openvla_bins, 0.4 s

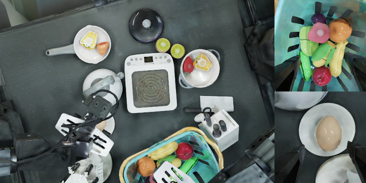R -128 103 717, 9 -13 99, 85 52 -1, 56. L 81 238 620, -24 25 94, -68 -73 2, 61. Camera 788, 0 -3 -100

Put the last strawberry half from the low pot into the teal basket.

118 112 105 131 130 120 231 137 90 126 128 128 170 255
